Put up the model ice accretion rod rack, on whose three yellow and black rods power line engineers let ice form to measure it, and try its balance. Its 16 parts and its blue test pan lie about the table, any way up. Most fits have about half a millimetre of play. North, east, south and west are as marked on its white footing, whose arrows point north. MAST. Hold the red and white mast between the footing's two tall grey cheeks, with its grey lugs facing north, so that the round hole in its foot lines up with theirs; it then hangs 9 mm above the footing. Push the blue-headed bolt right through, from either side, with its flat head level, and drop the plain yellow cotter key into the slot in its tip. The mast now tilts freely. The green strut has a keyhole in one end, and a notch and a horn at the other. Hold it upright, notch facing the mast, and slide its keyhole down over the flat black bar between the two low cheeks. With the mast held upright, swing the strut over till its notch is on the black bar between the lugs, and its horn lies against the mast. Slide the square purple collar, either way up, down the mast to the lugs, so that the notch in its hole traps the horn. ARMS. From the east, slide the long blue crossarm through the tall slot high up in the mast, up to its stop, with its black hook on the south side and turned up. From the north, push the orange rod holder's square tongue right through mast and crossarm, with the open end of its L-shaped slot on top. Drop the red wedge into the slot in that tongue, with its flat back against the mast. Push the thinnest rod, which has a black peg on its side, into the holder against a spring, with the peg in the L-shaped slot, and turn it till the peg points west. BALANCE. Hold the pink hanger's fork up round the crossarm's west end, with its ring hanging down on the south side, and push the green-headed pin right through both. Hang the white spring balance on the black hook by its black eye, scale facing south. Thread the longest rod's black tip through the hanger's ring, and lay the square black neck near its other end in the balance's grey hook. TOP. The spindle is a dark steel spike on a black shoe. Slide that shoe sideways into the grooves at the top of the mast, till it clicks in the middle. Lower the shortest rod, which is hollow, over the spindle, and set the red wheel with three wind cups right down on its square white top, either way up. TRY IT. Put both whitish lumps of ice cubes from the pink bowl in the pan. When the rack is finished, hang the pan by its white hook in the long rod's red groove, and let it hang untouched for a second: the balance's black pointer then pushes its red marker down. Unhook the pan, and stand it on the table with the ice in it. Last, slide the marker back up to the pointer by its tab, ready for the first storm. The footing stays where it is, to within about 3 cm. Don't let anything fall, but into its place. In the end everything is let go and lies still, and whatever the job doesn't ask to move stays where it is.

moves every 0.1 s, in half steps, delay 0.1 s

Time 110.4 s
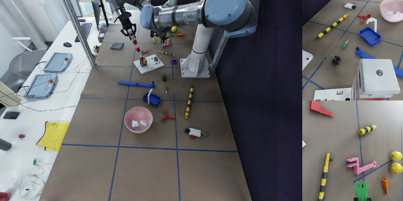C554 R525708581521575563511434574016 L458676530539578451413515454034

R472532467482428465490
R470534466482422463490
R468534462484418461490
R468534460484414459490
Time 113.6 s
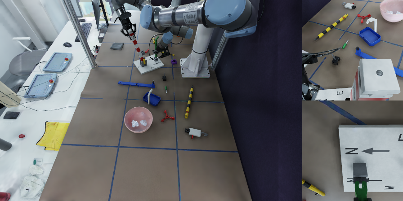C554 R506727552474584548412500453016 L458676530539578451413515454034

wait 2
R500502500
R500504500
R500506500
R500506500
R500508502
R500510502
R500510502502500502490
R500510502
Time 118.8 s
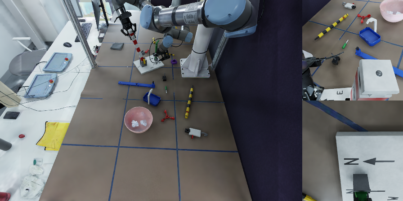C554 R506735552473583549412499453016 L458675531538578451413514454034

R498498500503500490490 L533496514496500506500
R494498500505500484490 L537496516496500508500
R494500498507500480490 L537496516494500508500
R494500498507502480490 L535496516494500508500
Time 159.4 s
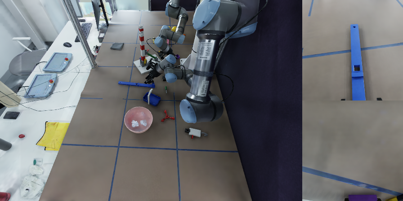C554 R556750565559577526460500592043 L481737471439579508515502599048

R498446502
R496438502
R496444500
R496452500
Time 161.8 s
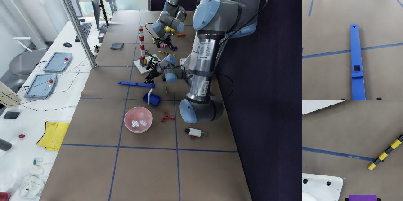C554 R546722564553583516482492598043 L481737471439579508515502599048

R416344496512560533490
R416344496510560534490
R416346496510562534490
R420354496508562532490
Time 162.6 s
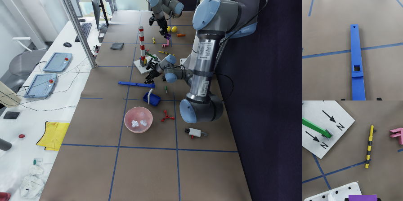C554 R527687563534594501535486593043 L481737471439579508515502599048

R437400487499566522490
R439404487499566522490
R439406485497566522490
R439406485497566522490
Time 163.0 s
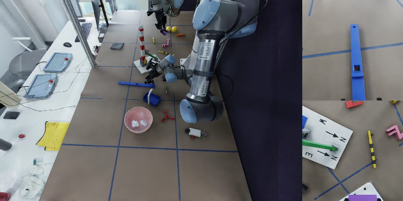C554 R519675562524597493560491579043 L481737471439579508515502599048

R439406485497566522490
R439408485497568520490
R441408485497568520490
R443416483495568518490
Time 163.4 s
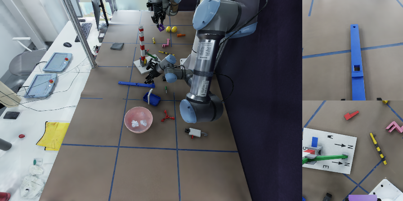C554 R512664560512598488580498560043 L481737471439579508515502599048

R447420481493566518490
R451430477489566517490
R455436474487566517490
R456440472485566515490
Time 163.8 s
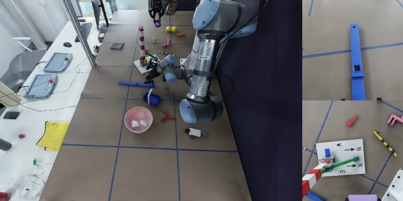C554 R505655558501599483593505535043 L481737471439579508515502599048

R458444472483566515490
R460444472483568515490
R460446472483568515490
R460446470483568515490
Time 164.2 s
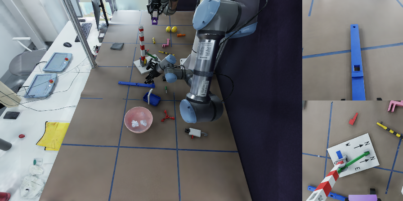C554 R500648554489597479599513508043 L481737471439579508515502599048

R462448470483566513490
R462454468481566513490
R462458470479564513490
R460472468475562511490
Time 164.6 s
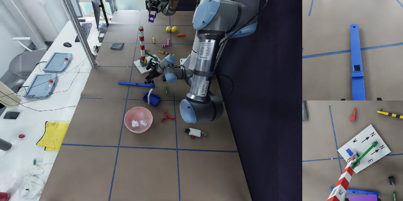C554 R495642551477594477596518479043 L481737471439579508515502599048

R460484468472560509490
R469492474476546507490
R469502476476544505490
R469510478476540505490
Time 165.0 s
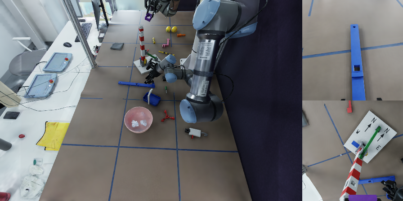C554 R491638547467591474587519455043 L481737471439579508515502599048

R471514480478538505490
R473514481478536505490
R473516481478536505490
R475514483478534503490
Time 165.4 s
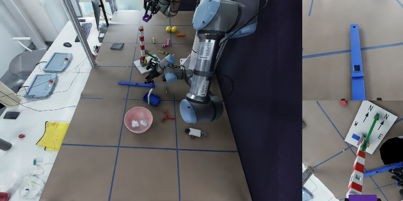C554 R487639545460587471578516440043 L481737471439579508515502599048

R477514485482530503490
R479514485482526503490
R481512487484524503490
R483512487486522503490
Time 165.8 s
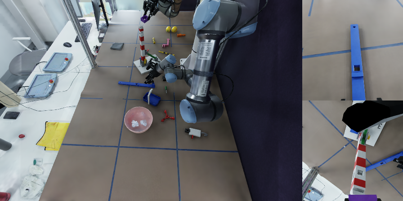C554 R484640543455584470569512429043 L481737471439579508515502599048

R483512489486522503490
R485512489488520503490
R485510491490518503490
R487510491490516503490
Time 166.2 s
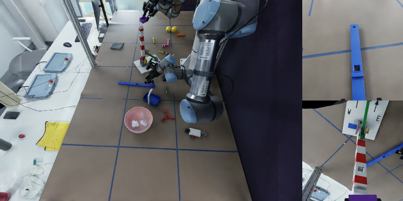C554 R482641542451581469563508422043 L481737471439579508515502599048

R489510491492516502490
R490510493492514500490
R492508492492512500490
R492508494494510500490
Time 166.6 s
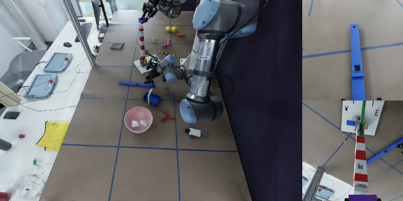C554 R481642541448580469557506418043 L481737471439579508515502599048

R494508494494510500490
R494508494494510500490
R494508494494510500490
R494508494494510500490
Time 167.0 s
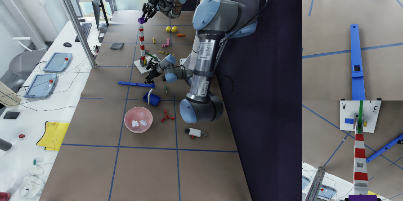C554 R480642540446579469554504416043 L481737471439579508515502599048

R494508494496508500490
R496508496496506500490
R496508496496506500490
R496508496496506500490
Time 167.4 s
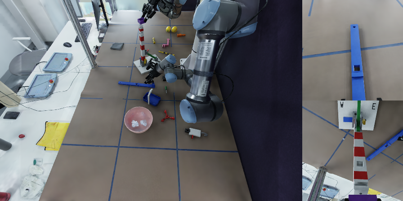C554 R479642540445578469551502414043 L481737471439579508515502599048

R496508496496508500490
R494508496496508502490
R496506496496508500490
R498506498
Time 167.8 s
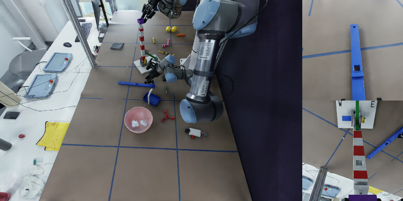C554 R478643539444577469548501412043 L481737471439579508515502599048

R498506498
R500506498
R500506498
R500504500
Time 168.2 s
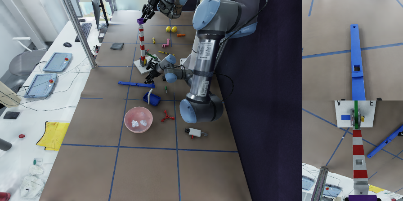C554 R478643539443577470547500411043 L481737471439579508515502599048

R500504500
hold
hold
hold
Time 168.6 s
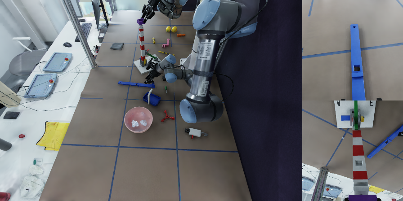C554 R478644539443577470546499411043 L481737471439579508515502599048

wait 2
R500500500
R500502500
R500504500
R500506500500498502490
R500508498
R500508498
R500508498
R500508500
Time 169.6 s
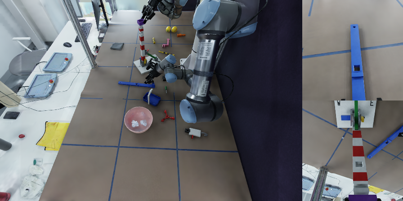C554 R478644539443576469547500412043 L481737471439579508515502599048

R500508500
R500508500
R500508500
R500508500
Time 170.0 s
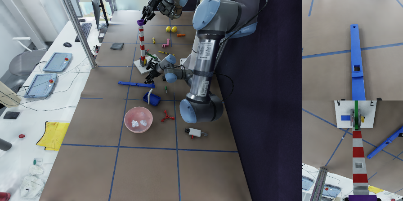C554 R478645539443576469547500412043 L481737471439579508515502599048

R500508500
R500508500
R500508500
R500508500
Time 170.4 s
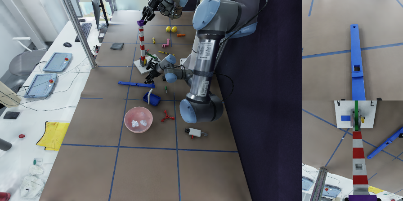C554 R478646539443576469547500412043 L481737471439579508515502599048

R500508500
R500508500
R498508500
R498508500
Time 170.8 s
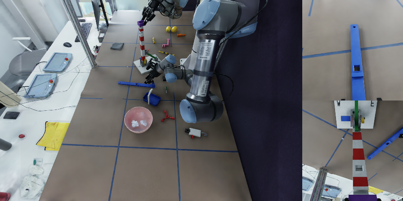C554 R478647539443576469547500412043 L481737471439579508515502599048

R498508500
R500508500
R500508500
R500508500
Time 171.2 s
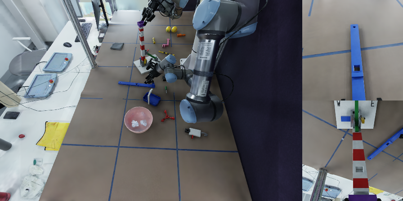C554 R478648539443576469547500412043 L481737471439579508515502599048

R500506500
R500504500
hold
hold
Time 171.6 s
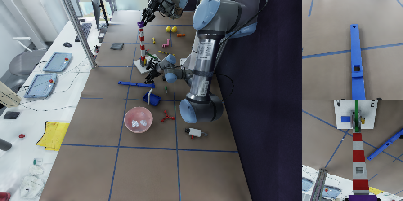C554 R478649539443576469547500412043 L481737471439579508515502599048

hold
R500512498
R500524498
R500536500
R500532500
R500536500
R500538500
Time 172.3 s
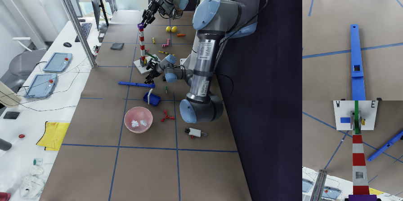C554 R478652539443576469547500412043 L481737471439579508515502599048

R500544500
R500546500
R500548500
R500550500
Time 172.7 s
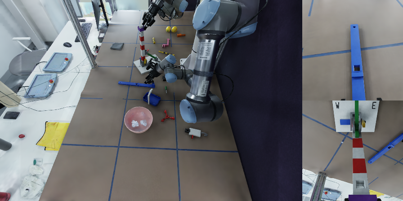C554 R478657539443576469547500412043 L481737471439579508515502599048

R500542500
R500542500
R500544500
R500546500
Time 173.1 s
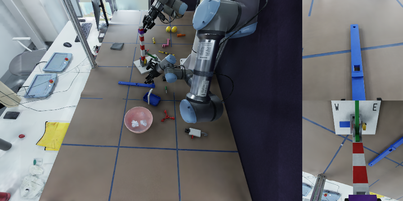C554 R478663539443576469547500412043 L481737471439579508515502599048

R500548500
R500548500
R500548500
R500544500
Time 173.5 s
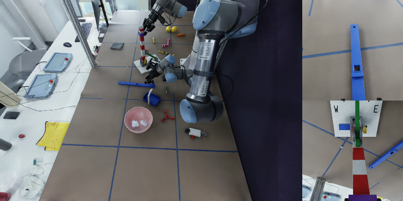C554 R478668539443576469547500412043 L481737471439579508515502599048

R500544500
R500544500
R500546500
R500548500
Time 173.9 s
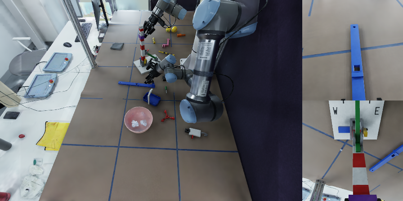C554 R478674539443576469547500412043 L481737471439579508515502599048

R500548500
R500550500
R500544500
R500544500
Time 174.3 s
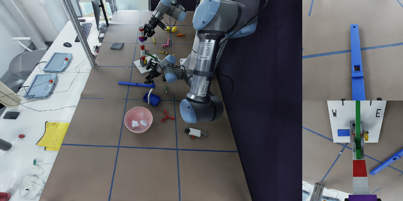C554 R478680539443576469547500412043 L481737471439579508515502599048

R500544500
R500546500
R500548500
R500548500
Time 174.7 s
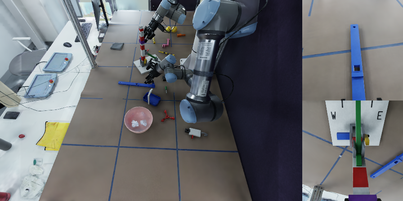C554 R478685539443576469547500412043 L481737471439579508515502599048

R500548500
R500544500
R500544500
R500542500
